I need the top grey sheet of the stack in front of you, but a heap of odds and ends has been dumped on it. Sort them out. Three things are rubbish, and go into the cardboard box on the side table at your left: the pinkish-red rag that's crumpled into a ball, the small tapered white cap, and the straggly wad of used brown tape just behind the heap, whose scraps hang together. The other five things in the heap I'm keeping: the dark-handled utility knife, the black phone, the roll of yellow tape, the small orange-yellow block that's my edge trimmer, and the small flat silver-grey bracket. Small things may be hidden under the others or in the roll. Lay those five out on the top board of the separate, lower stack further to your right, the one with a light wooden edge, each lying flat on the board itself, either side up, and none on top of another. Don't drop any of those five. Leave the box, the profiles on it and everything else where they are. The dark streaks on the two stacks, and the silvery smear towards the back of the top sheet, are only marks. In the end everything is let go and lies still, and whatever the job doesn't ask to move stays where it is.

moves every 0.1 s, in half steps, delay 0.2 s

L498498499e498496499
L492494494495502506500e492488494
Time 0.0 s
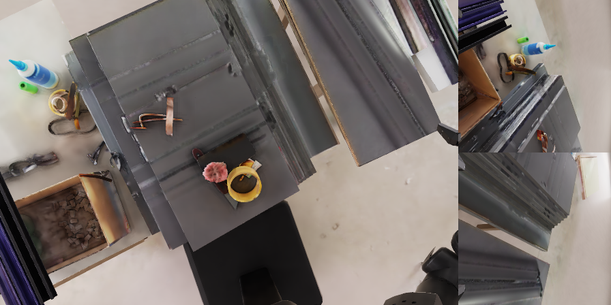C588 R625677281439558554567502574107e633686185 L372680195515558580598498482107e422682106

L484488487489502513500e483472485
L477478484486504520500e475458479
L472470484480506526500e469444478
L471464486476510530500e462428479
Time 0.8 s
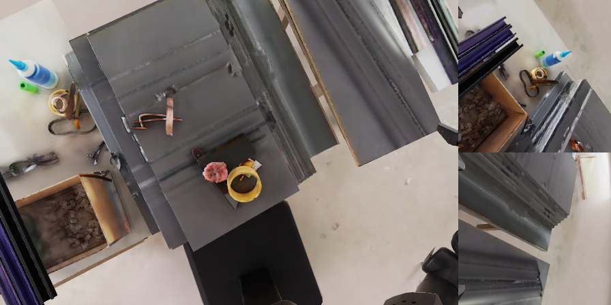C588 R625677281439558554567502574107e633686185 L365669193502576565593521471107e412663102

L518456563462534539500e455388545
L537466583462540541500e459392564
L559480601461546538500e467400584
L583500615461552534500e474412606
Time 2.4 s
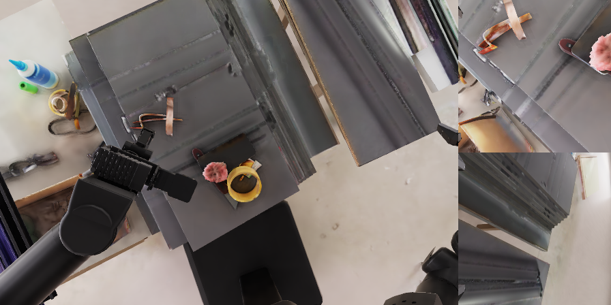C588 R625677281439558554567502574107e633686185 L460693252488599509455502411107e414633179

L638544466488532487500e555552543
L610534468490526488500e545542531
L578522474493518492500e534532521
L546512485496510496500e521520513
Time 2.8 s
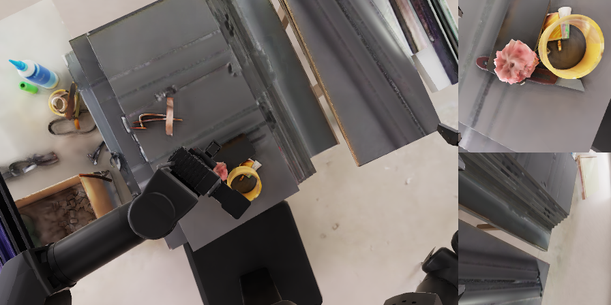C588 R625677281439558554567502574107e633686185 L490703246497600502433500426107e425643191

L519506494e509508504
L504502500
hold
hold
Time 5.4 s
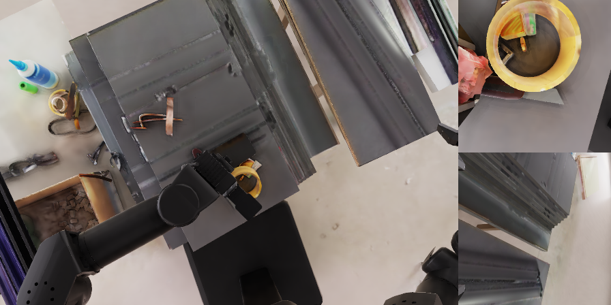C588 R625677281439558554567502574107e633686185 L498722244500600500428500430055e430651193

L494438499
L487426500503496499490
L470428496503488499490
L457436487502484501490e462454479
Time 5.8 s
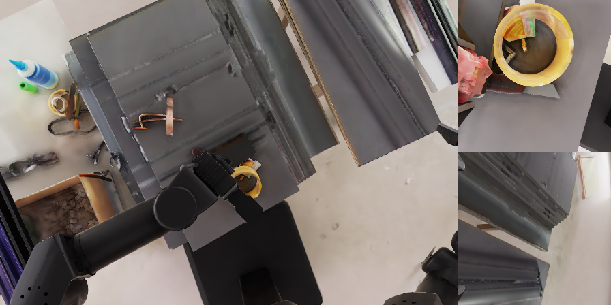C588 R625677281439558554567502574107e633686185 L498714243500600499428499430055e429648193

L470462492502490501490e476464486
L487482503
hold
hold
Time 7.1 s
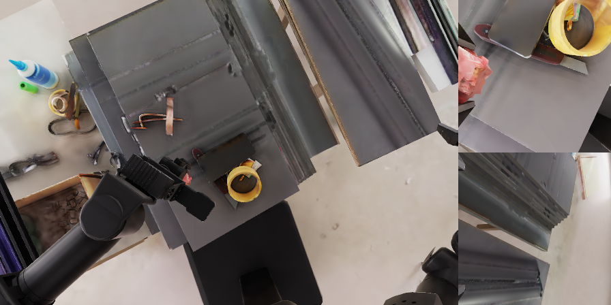C588 R625677281439558554567502574107e633686185 L472712239515599495446504416055e412649174

L307556403492462489490e455500352
L308544388493464496490e466482358
L321528379493468501490e479466371
L343510381494474504490e488458389
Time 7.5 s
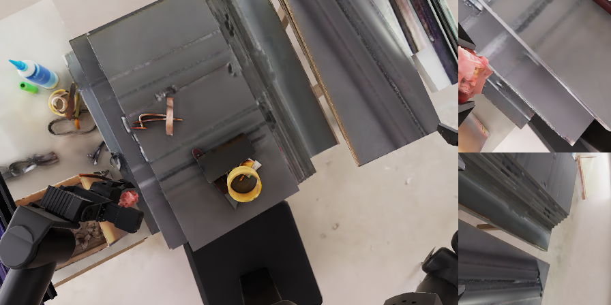C588 R625677281439558554567502574107e633686185 L435723224527596496469505405055e401651146

L369498394495478506490e496456413
L403494418495484506490e500460437
L443494449496492504490e502474465
L477498479e501490485
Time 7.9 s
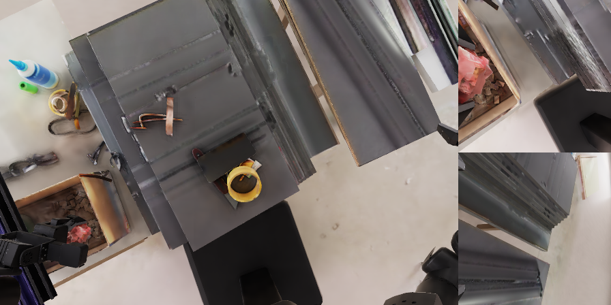C588 R625677281439558554567502574107e633686185 L407724203525597497485501401055e399644126

L495498497
hold
hold
hold
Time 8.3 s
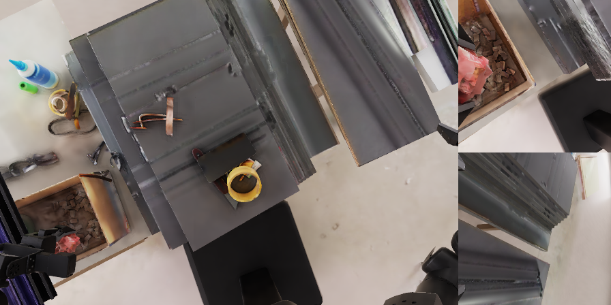C588 R625677281439558554567502574107e633686185 L402723199524597497487500401055e399641123

L496508503e499502502
L490526511503498499490e501514512
L483552521e501530525
L479580523503498499490e503544539
L483602525e507556548
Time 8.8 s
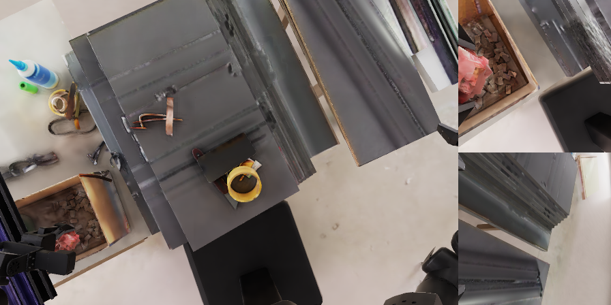C588 R625677281439558554567502574107e633686185 L400727200524597498488501401055e399644125

L487614518500498500490e513562554
L496620512e518564554
L504620500e523564552
L510612494494502499490e527562549
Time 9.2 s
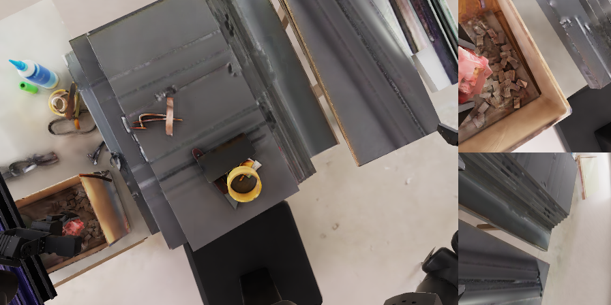C588 R625677281439558554567502574107e633686185 L396747205524597501489503401055e401654134

L513594488494502499490e526554542
L514572489e522540531
L510544489496502500490e513524518
L505520494e506512510
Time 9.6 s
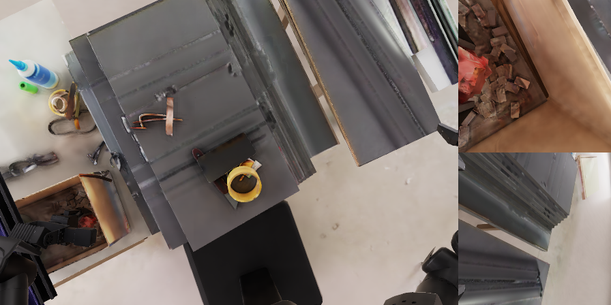C588 R625677281439558554567502574107e633686185 L397765205524597499488502401055e405665143

L503506499
hold
hold
hold
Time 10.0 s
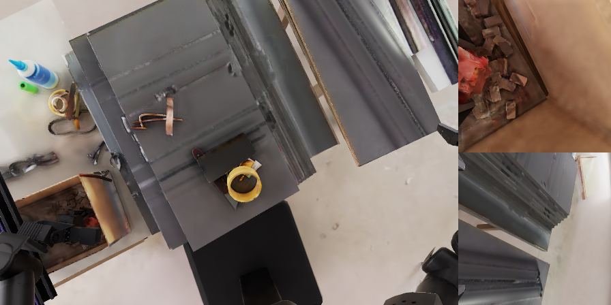C588 R625677281439558554567502574107e633686185 L398771204524597497487500401055e407668145

L500500500500500500516
L500500500500500500516
L500500500500500500514
hold
hold
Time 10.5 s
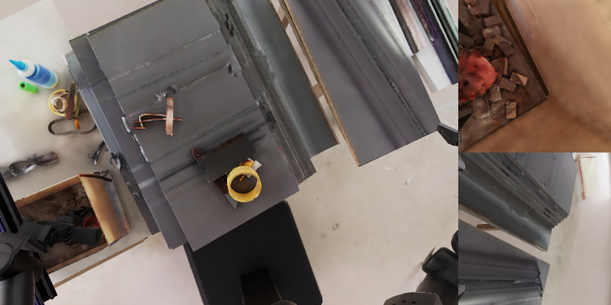C588 R625677281439558554567502574107e633686185 L398771204524597497487500401068e407668145

hold
hold
L500474500
L500448500
L496414503
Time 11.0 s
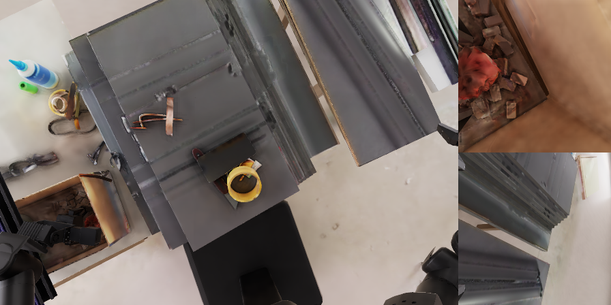C588 R625677281439558554567502574107e633686185 L398770203524597496487499401070e406667144

L496392503
L495382506
L496384504
L497384505
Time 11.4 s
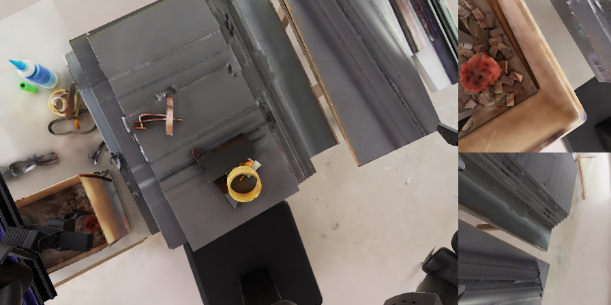C588 R625677281439558554567502574107e633686185 L399756203524597496487499401070e402660137

L497384505
L515390514504506504500
L533396523505514507500
L557408533504522509500
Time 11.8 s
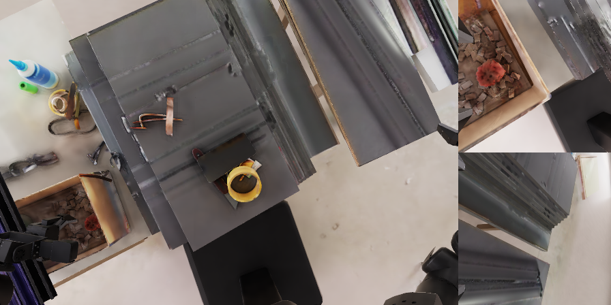C588 R625677281439558554567502574107e633686185 L399734203524597495487498401070e399649130

L568416538505524512500
L578420541507528513500
L578418541508528511500
L547450528506516505500
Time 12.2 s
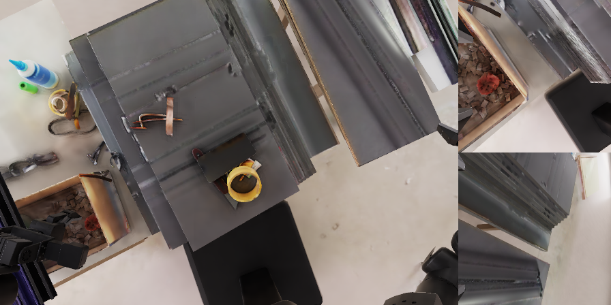C588 R625677281439558554567502574107e633686185 L410714208516599494473498404070e399644129

L516480513504506502500
L501496503
hold
hold
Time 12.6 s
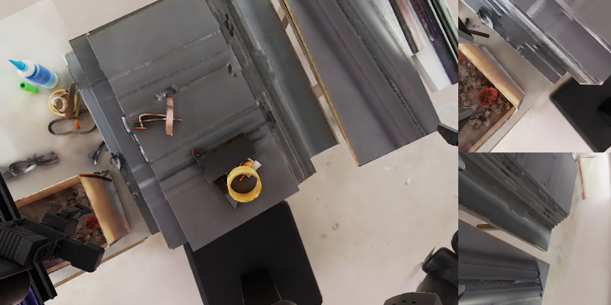C588 R625677281439558554567502574107e633686185 L418706212512599495463500407070e398644132

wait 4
R503498499499500497500e503496499
R513496497499500488500e513488496
R525488495500500478500e530472490
R534480495499498466500e542456487
R537472494497494456500e552440490
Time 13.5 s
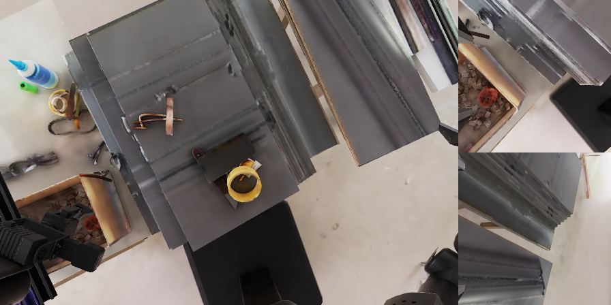C588 R626676280442561554567498574107e635684185 L418706213512599495463500407070e398644132

R533464496497492447500e557424493
R524458501496488440500e557410497
R509454509495482435500e554396509
R487454518495474430500e545386522
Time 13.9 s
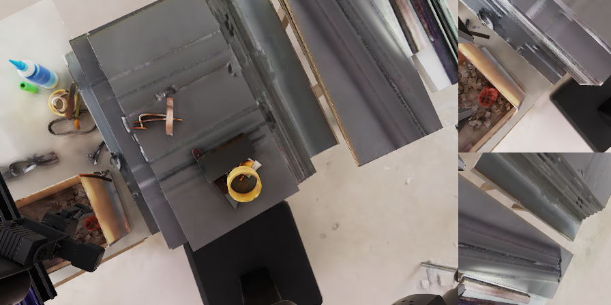C588 R633670280462577551560478577107e645671184 L418706213512599495463500407070e398644132

R461458525494466428500e531380536
R430472532494458428500e516380553
R399490537493450429500e497386572
R368514532489444432500e478398589
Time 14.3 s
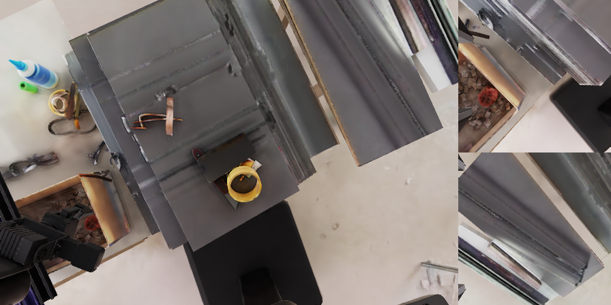C588 R629661284495589545528458586107e652649189 L418706213512599495463500407070e398644132

R341538523487438437500e457414604
R320566506485432445500e438436610
R309592485484428452500e424460612
R303610460480424459500e411484610
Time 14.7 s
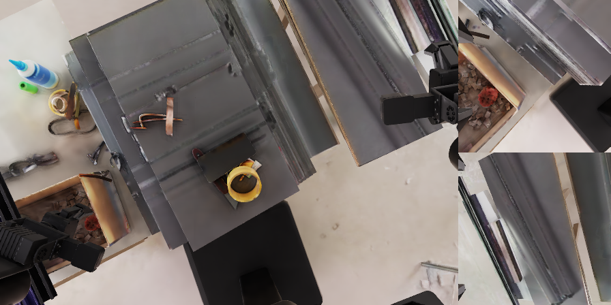C588 R601663290518588543472463588107e647630207 L418706213512599495463500407070e398644132

R302624430479424467500e402508603
R311626403479426476500e398530592
R324624378477430484500e396546578
R342614365476436490500e400556562
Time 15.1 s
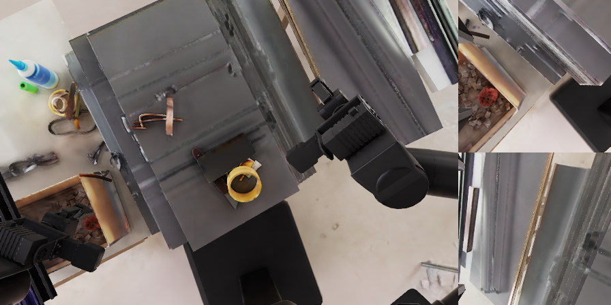C588 R562684281520588543423486563107e629627228 L418706213512599495463500407070e398644132

R362598355476440495500e405562546
R386580358478448500500e417562532
R407562368481456502500e429558521
R428546388485464504500e440550513
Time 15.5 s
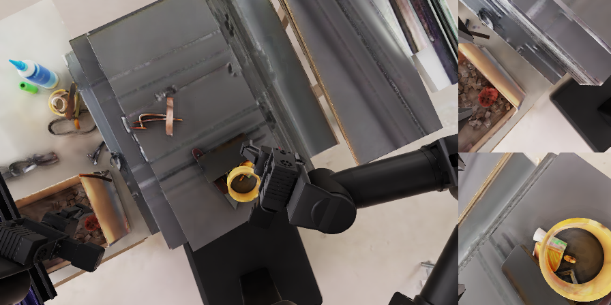C588 R534704258510593537404499529107e611636240 L418706213512599495463500407070e398644132

R449530414487474503500e457538505
R471516450492486503500e474522503
R488504479497494501500e490510502
R496500494
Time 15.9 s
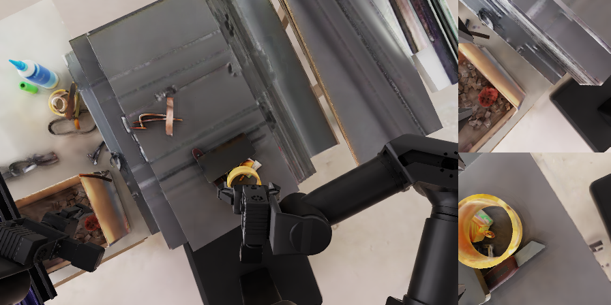C588 R518714235499596527400499503107e599646243 L418706213512599495463500407070e398644132

R497500496
hold
hold
hold
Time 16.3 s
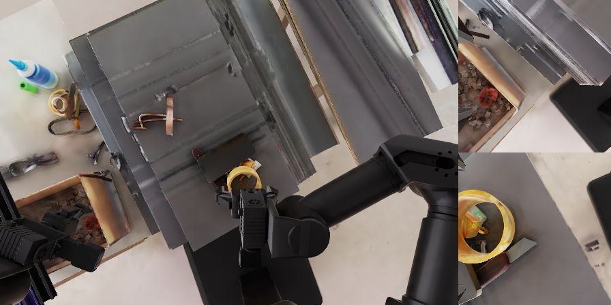C588 R517714234499597526400499501107e598647243 L418706213512599495463500407070e398644132

R499512502
R499522506
R501530507
R501532507499500502500
R503532508e499496502
R506532510e497494501
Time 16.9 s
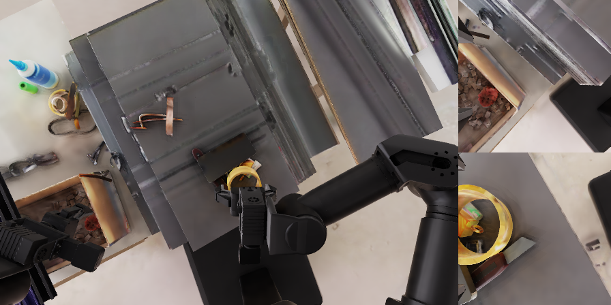C588 R517718234498596526400498500107e598648242 L418706213512599495463500407070e398644132

R504528513
R501522507
R501512503500500500464
R502504501500500500464
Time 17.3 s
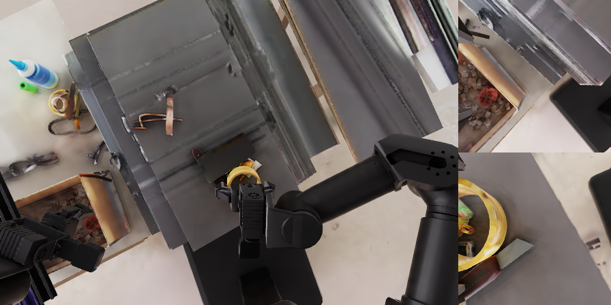C588 R517724236497597526400497501107e598648242 L418706213512599495463500407070e398644132

R504502502500502500472
R504502502500502500484
R502502501500500500484
R502502501500500500484
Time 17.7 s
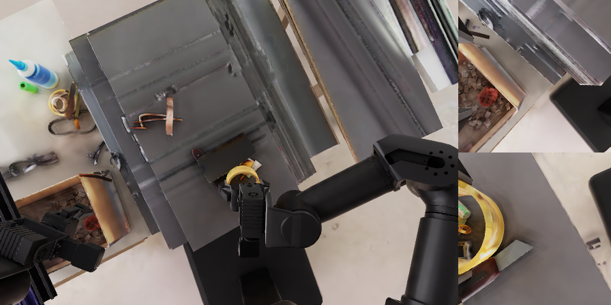C588 R517724236497597526400497501087e598649242 L418706213512599495463500407070e398644132

R502480501
R502458501
R500428504
R504412506500502500490
R522412513499512502490
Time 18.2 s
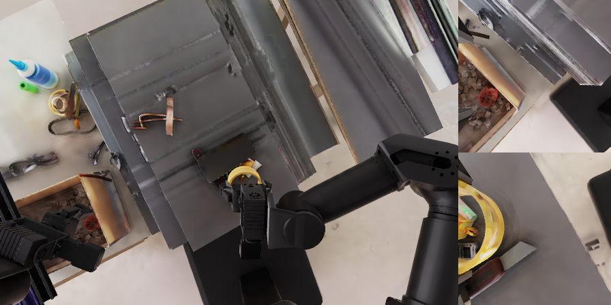C588 R518721236498597525400497501087e599647242 L418706213512599495463500407070e398644132

R540418518498518504490e550446489
R530454513499512502490e535460493
R505480512
hold
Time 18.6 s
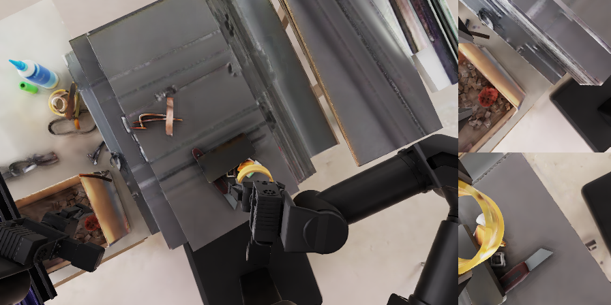C588 R523704237500597523400498509087e605639242 L418706213512599495463500407070e398644132

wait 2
R504500506e505496498
R516504521502504496490e511490496
R538508546504510493490e521482493
R556510566507516490490e530472488
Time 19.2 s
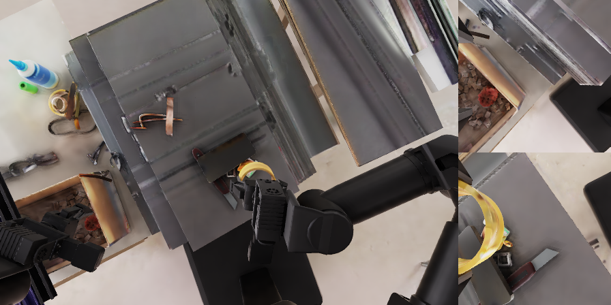C588 R524703238499597524400497509087e606637242 L418706213512599495463500407070e398644132

R578512586509522487490e540466482
R599512601510526485490e547462477
R622508610510530485490e558460469
R643504612509536487490e564460461
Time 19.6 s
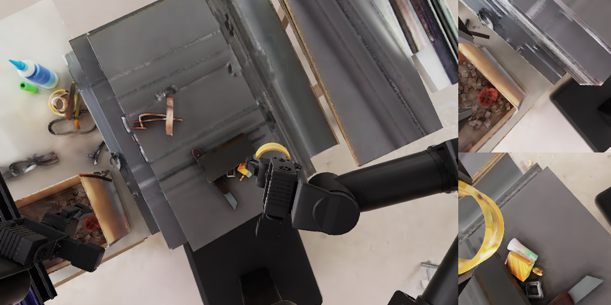C588 R537706253510596528402505521087e614631238 L418706213512599495463500407070e398644132

R661500607509540491490e569464452
R675500597508542493490e572472445
R686502580504544496490e571484439
R691510560502546501490e569496434
